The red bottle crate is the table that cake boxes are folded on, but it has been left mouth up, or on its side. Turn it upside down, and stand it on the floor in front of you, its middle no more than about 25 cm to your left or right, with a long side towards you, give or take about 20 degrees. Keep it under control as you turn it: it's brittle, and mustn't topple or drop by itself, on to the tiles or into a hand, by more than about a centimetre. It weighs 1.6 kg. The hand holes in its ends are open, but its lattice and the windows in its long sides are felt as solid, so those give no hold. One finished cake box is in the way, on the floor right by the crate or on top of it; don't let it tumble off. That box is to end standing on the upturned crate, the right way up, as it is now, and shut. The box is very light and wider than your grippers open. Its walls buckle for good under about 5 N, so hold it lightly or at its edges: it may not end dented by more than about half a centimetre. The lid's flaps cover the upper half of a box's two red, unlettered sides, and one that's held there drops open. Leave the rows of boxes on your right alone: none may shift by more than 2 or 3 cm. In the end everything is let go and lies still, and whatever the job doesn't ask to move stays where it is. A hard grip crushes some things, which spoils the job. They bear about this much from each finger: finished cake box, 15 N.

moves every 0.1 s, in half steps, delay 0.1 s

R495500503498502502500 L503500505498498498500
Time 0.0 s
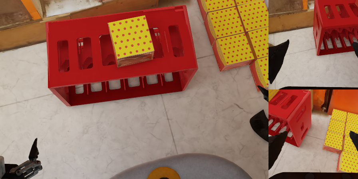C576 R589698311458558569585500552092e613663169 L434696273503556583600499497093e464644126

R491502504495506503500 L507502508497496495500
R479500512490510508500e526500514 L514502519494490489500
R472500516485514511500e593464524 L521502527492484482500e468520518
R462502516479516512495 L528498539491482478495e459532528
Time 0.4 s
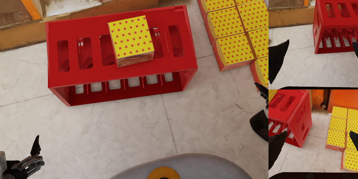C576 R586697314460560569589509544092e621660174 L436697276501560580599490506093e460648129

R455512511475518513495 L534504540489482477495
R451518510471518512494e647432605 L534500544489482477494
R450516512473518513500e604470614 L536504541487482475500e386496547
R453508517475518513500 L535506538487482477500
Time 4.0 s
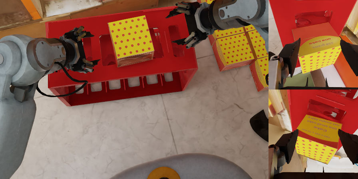C576 R526706344448584516525533409062e626673271 L479707331538584540478466592061e425674221

R498502502 L501500504
hold
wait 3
R496508501498500500500 L503506503498500498500
R494514501496502499500 L505514503497500497500
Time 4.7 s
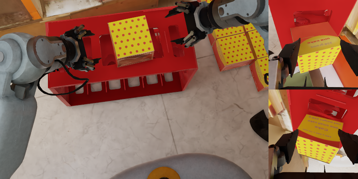C576 R526707344447584516524532408062e624674271 L480707332538583540476467592061e426674222

R487530501488502497500 L509530508488502497500
R483544504484502497500 L514544511484502497500
R478554506481502494500 L515556516480502496500
R479556504481502494500 L514558511480502496500
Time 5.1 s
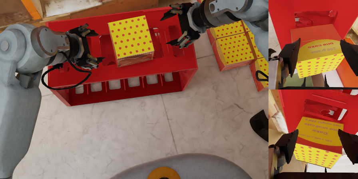C576 R523713344449586509523524406062e620674274 L482713334541585532477475594061e428675227

R485538505488500497500 L508538510486500497500
R487532501492500498500 L509532506490500498500
R485528501493502496500 L513528507494502499500
R486526499495500497500 L513528505494502499500
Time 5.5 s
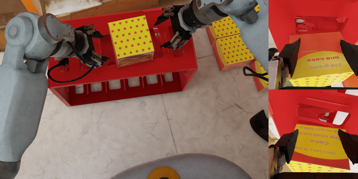C576 R519721344451587502523515404062e615675277 L485721336543587524477485596061e432675232

R492516500 L505518503
R492512500 L507512504
R490510500500500500500 L509510504
R488510499 L512512503
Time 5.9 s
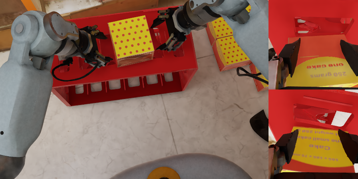C576 R517725344452588500523512404062e612676278 L487724337544587522477487596061e433676234

R492508500 L506510501
R490506500 L508508502
R490504500 L510506502
R492502498 L510504500
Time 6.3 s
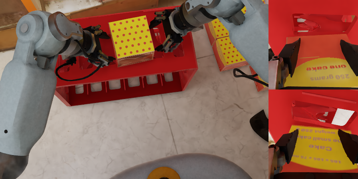C576 R515726344452588499523512404062e611676278 L488726337543587523477487596061e435676235

R492500498 L510502500
R490500498 L510502500
R492500498 L510502500
R492498498 L508500500
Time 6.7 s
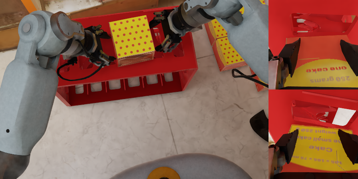C576 R515726344452588500523512403062e610677278 L489726338543588523476487596061e435676235

R493498496 L509500498
R493498496 L509500498
R493498496 L509500498
R493498496 L509500498
R493498496 L509500498
R493498496 L509500498
R495492495 L509494496
R495486493 L510488494
R499474477 L513476476
R502464462 L514466462
R506468444 L520470443
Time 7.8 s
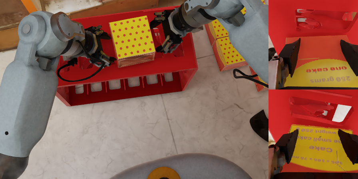C576 R515723341452588500523512403062e612676277 L489723335542588523476487596061e434676234

R508474432 L523476431
R507482438 L521482439
R507488438 L522488437498502498500
R509492430 L523492429
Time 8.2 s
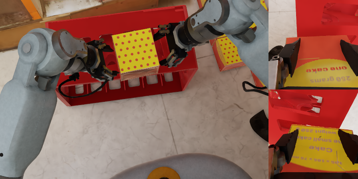C576 R517719330452588500523512403062e618677272 L491719324542588523476487596061e430677225

R509496430 L524496427
R511496431500496502500 L523496429
R511498429 L524498427
R509498430 L523498431500500500500
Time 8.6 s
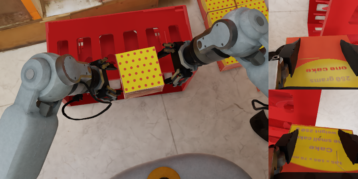C576 R520719317452588499524512404062e624678264 L494719310542588522476487596061e428678215

R508508432 L523508433
R510520433 L523518431
R507522438 L521520439
R505534450 L519534451
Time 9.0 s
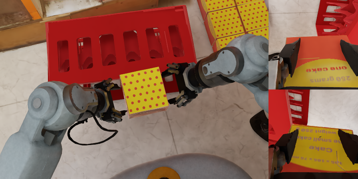C576 R523723304452588499524512404062e630678254 L497722298542588523475487596061e428678203

R503548456 L517548457
R505548458 L517548457e526512444
R503552468 L515552466e533516450
R501564476e486518450 L514562474
